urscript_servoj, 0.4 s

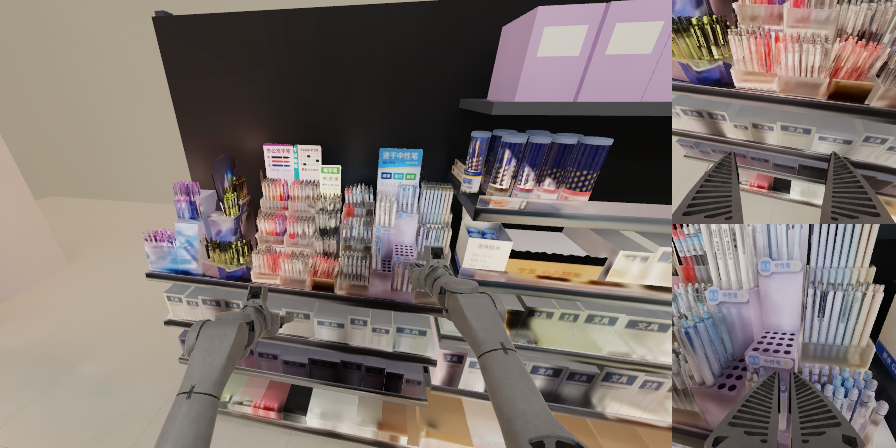R joints -57 -2 1 -90 1 -36 1, 649 -245 149, 92 0 -39, 0 -100 -1, 13. L joints 67 0 0 -103 1 55 0, 533 221 44, 77 -1 -64, -1 -100 0, 119. Base. Camera -108 23 678, 90 -1 -44, -1 -100 0
servoj([-0.9874, -0.0281, 0.0190, -1.5659, 0.0203, -0.6300, 0.0215]) # right
rq_move(228) # right
servoj([1.1657, -0.0070, 0.0079, -1.7920, 0.0100, 0.9682, -0.0073]) # left
rq_move(2) # left
set_base([0.000, 0.000, 0.0000])

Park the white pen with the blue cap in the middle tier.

servoj([-0.9874, -0.0281, 0.0140, -1.5637, 0.0156, -0.6276, 0.0214]) # right
rq_move(255) # right
set_base([0.000, 0.000, -0.0001])
